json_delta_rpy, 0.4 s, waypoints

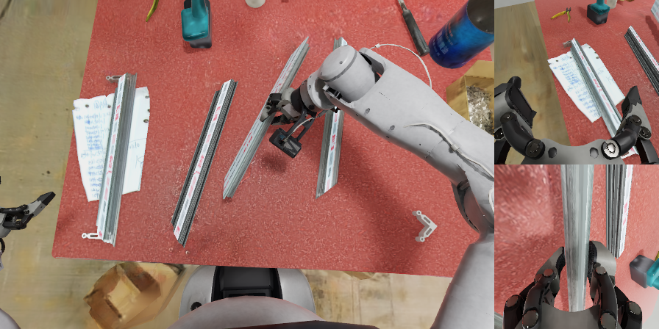R 514 -67 68, 2 57 -82, 41 75 52, 30. L 350 442 188, 89 -37 -25, -39 -92 -2, 121. Camera 234 -2 753, 22 -1 -97, -4 -100 0

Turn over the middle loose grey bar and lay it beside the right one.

{"right": {"position": {"x": -4.7, "y": 9.3, "z": 10.7}, "rotation": {"roll": -6.1, "pitch": 3.9, "yaw": -15.3}, "grip": 0.13}, "left": {"position": {"x": -1.1, "y": 0.0, "z": -2.5}, "rotation": {"roll": 0.2, "pitch": 0.4, "yaw": -0.1}}}
